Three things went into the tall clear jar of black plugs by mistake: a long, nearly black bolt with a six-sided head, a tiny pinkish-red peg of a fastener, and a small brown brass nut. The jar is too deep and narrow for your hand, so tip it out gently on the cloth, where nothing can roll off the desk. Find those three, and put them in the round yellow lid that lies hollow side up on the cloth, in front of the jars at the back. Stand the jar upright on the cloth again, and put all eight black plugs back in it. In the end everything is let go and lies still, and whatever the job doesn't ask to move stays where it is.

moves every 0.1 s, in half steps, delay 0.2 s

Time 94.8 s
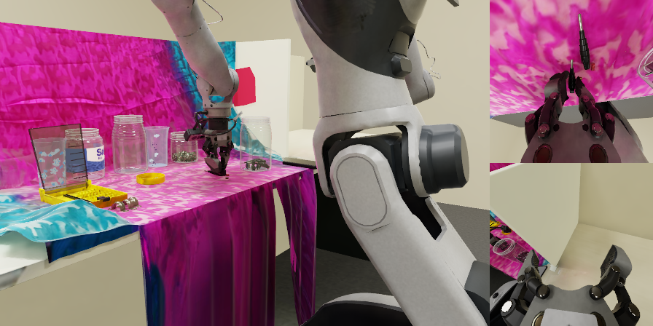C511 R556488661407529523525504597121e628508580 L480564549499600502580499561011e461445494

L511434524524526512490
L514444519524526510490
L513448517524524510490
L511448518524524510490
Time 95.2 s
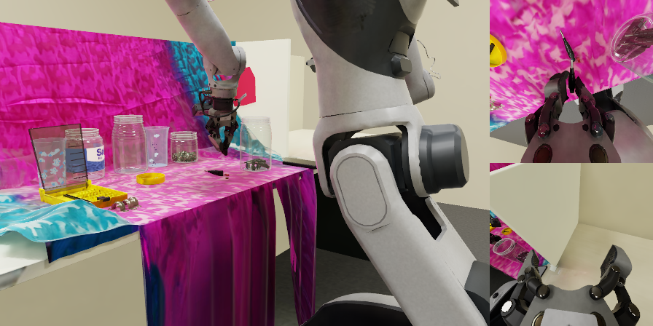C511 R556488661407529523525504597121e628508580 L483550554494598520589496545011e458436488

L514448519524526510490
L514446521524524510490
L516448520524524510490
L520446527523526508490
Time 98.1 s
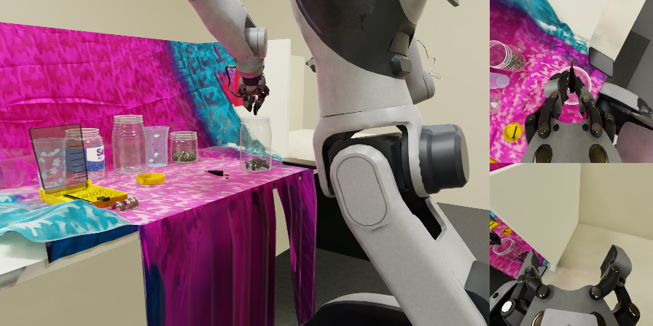C511 R556488661407529523525504597121e628508580 L508525587511570570599499486011e460431493

L503514495498500501511
L501504498500500500508
L501504498
L501504498
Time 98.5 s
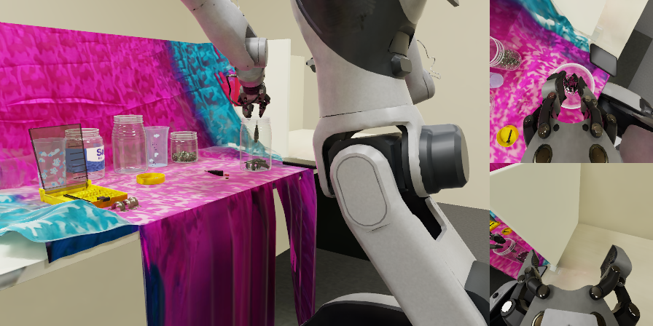C511 R556488661407529523525504597121e628508580 L508529586510571570599499487021e460434495

L501504498
L495480489
L491454482498500501500
L475462464490494503500
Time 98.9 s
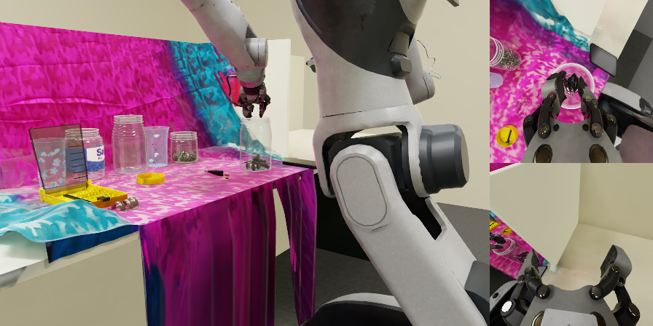C511 R556488661407529523525504597121e628508580 L508528586510571570599499486021e460434494

L465480450484490503500e489474449
L460494441482490501500e489480447
L461504445482488501500
L461518445479486500500
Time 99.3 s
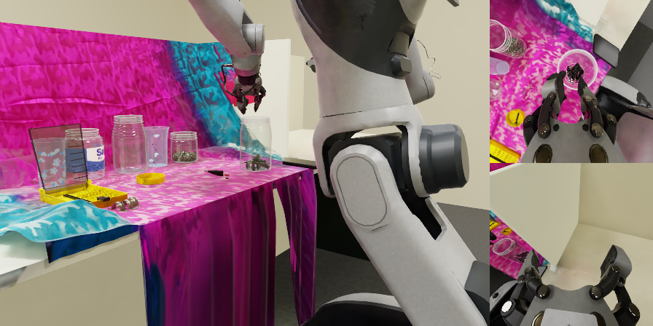C511 R556488661407529523525504597121e628508580 L503524577507577564600499491021e459428487

L467522449479488500500
L468532455477486500500
L471544456473484500500
L480534473481488499500
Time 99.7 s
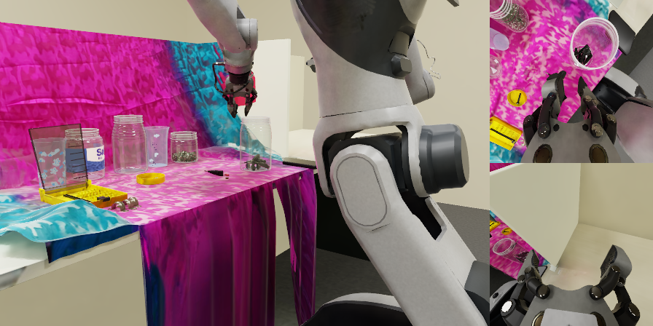C511 R556488661407529523525504597121e628508580 L495528566501586552600498501021e458425482

L488540479480488497500
L486556473474484495500
L489540484482490497500e500526515
L489540484482490497500
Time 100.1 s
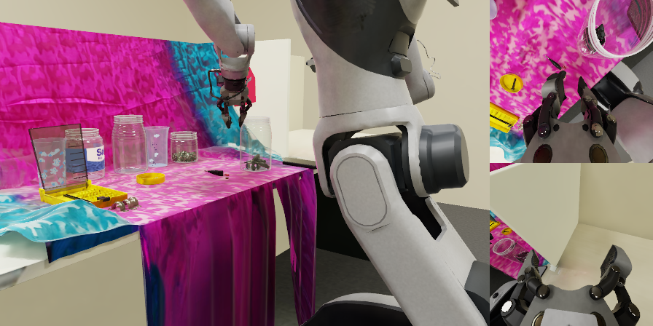C511 R556488661407529523525504597121e628508580 L491537559498593536599497511021e458427484

L488552481476486495500
L492540486482490497500
L493534490485490498500
L493538483480488497500
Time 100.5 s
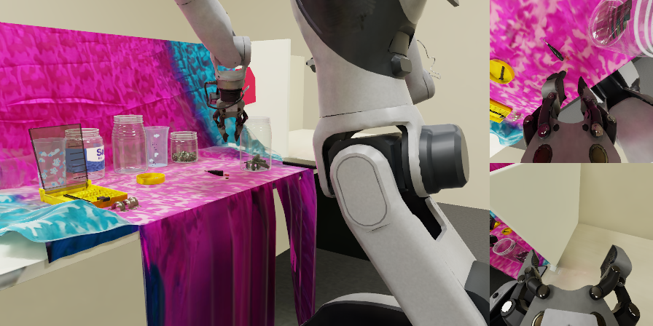C511 R556488661407529523525504597121e628508580 L488546555498598522598497520021e459432489

L492538488483490499500
L495530489487494498500
L495524489489494497500
L495520491491494498500
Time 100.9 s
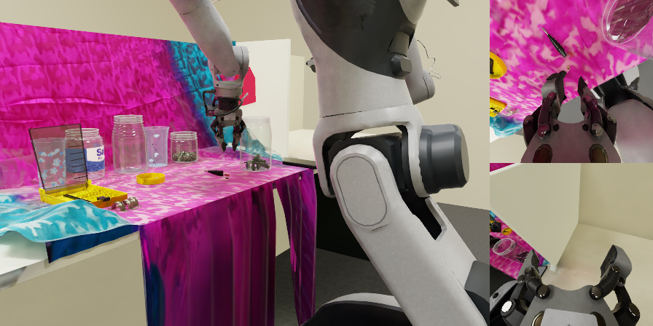C511 R556488661407529523525504597121e628508580 L487553552499599510596498527021e460436493

L498516492494496500500
L498514494494496500500
L498514494493496498500
L496516495493496498500
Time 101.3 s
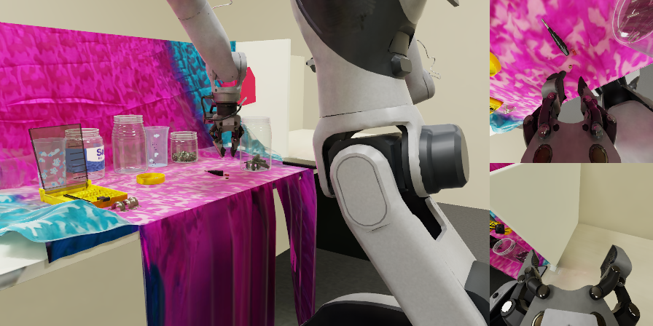C511 R556488661407529523525504597121e628508580 L486557550500600504595499531021e461439496

L498514494494498500500
L501508496
hold
hold
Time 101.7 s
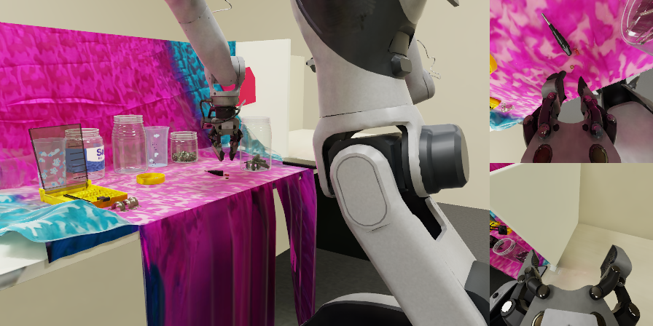C511 R556488661407529523525504597121e628508580 L485560550500600501595500533021e461440497

hold
L499518498
L500536500
L502548499
L502550499
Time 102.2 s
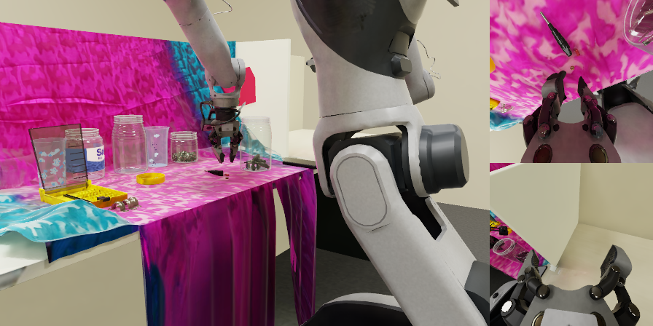C511 R556488661407529523525504597121e628508580 L485562549500600500594500533021e462442498

L501538498
L502528499
L501516502
L500508500
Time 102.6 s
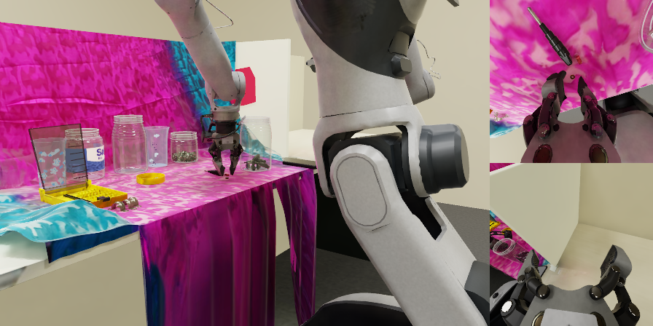C511 R556488661407529523525504597121e628508580 L485570549500600500594500533021e463448500

L501504502
hold
L501502502500500500479
L501500502500500500479
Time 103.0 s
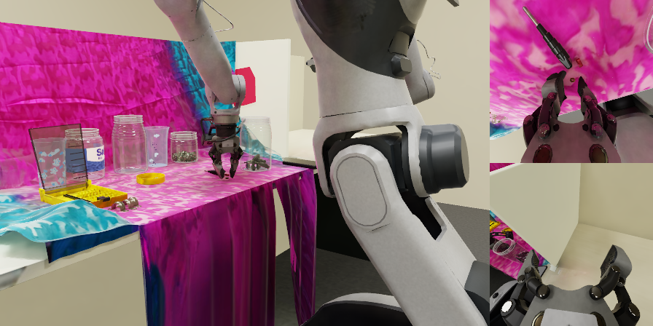C511 R556488661407529523525504597121e628508580 L486572549500600500594500533021e463449500

L501500502500500500490
L500500500500500500492
L500500500500500500492
L500500500500500500492
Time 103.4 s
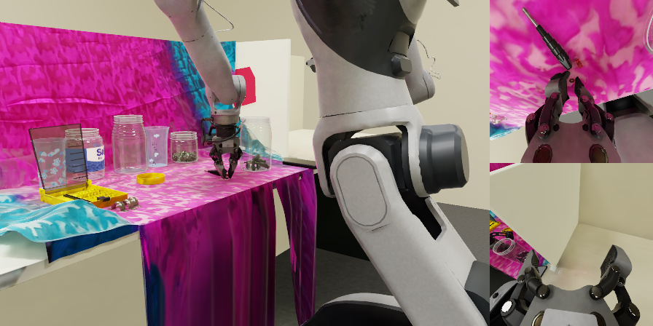C511 R556488661407529523525504597121e628508580 L485572549500600500594500533008e463449500

L500474500
L500448500
L497434505
L497436505e487462477
L497462505e491482482
L499486504
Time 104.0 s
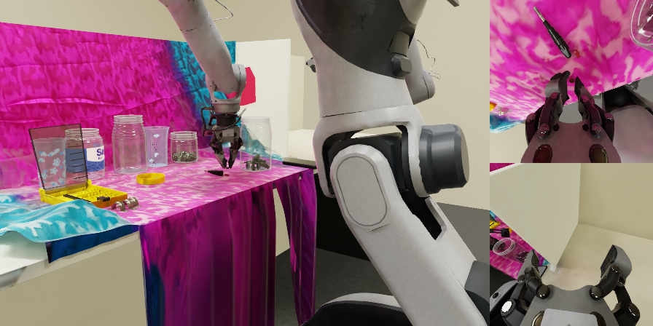C511 R556488661407529523525504597121e628508580 L486562548500600499594500533008e462444498

hold
hold
hold
hold
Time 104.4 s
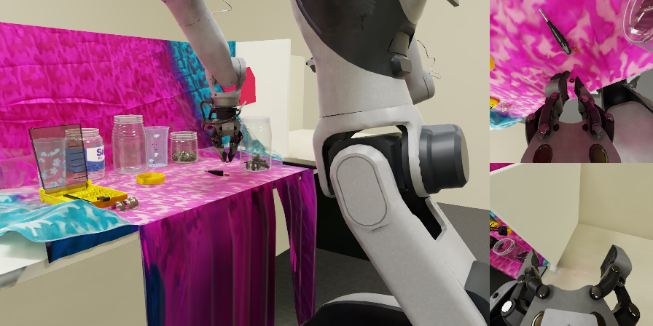C511 R556488661407529523525504597121e628508580 L486560549500600500594500533008e461441496

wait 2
L476498497500510500492
L454496492500518500492
L427498486501522502492
L423498485501526502492
L440498486499518502492
L442498488499518502492
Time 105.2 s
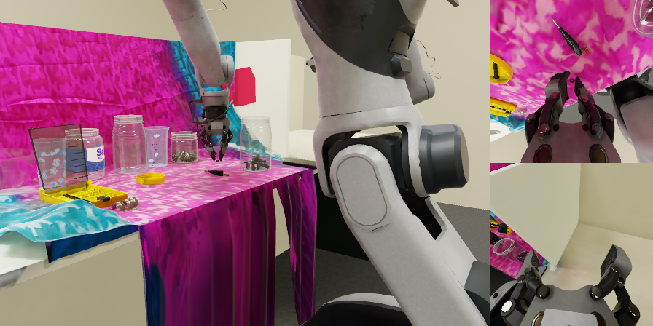C511 R556488661407529523525504597121e628508580 L477559548501600501598499518008e460438495

L435498485498526501492
L440498486499518502492
L440502486501516502492
L435504485500522500492
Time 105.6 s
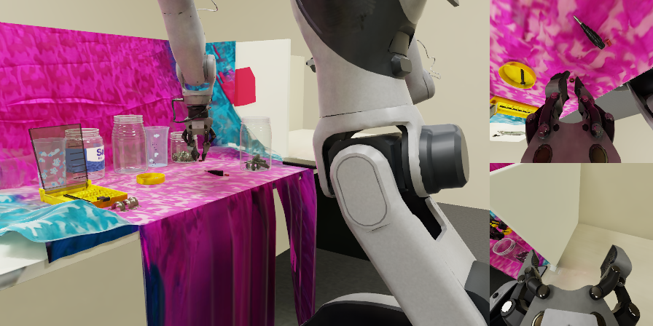C511 R556488661407529523525504597121e628508580 L466559546501600500600499502008e460435493

L435504485499518502492
L436508487499516502492
L433514486501520502492e497518488
L431516485501518502492e497522488
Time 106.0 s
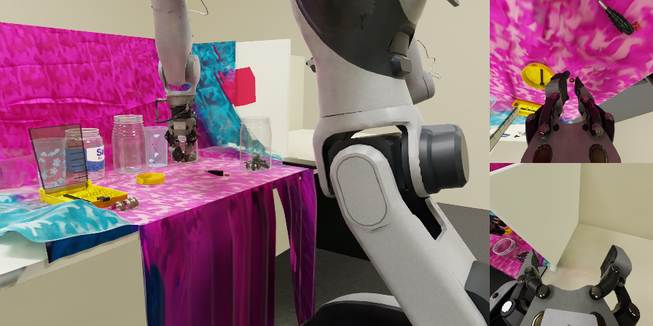C511 R556488661407529523525504597121e628508580 L454559544501600500599499487008e459435491

L444520485500514500492
L449520488500512500492
L459520487498510501492
L466516491498508501492
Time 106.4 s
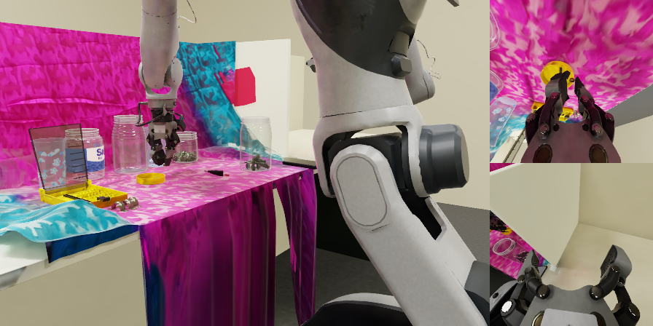C511 R556488661407529523525504597121e628508580 L442562542500600501597500474008e459438490

L475512493
L479510492500504500492
L486510494
L488510493498504501492
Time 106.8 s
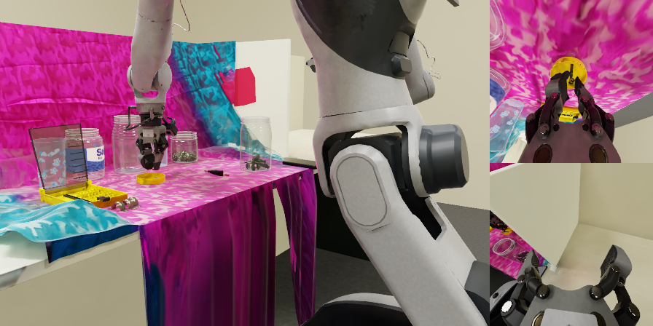C511 R556488661407529523525504597121e628508580 L435564540500600500595500469008e459442491

L488510495
L488508495500504500492
L486508494500504500492
L490508495
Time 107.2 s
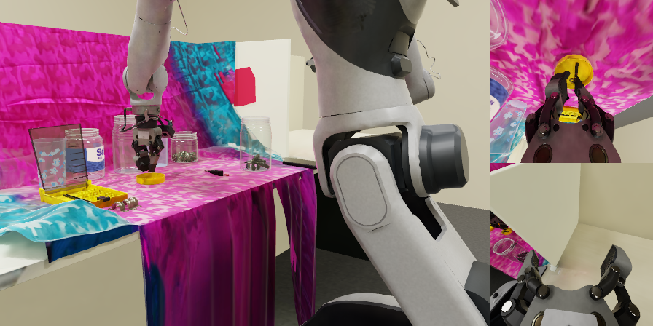C511 R556488661407529523525504597121e628508580 L432565540500600500594500466008e459443491

L497506497
L503504497
L501502498
L501502498
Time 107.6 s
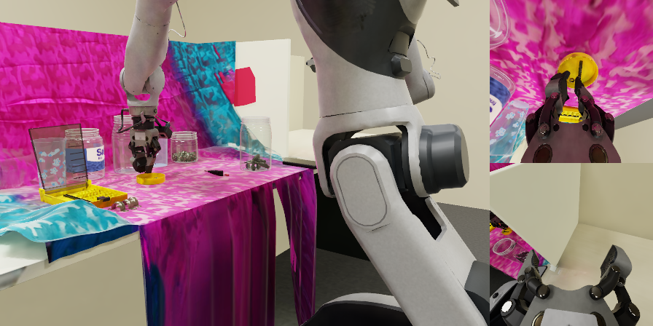C511 R556488661407529523525504597121e628508580 L431566539500600500594500465008e459444492

L501502498
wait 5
L500512500
L500522500
L501518498499502498514
L501506498500502500510
L498500501501500502507
hold
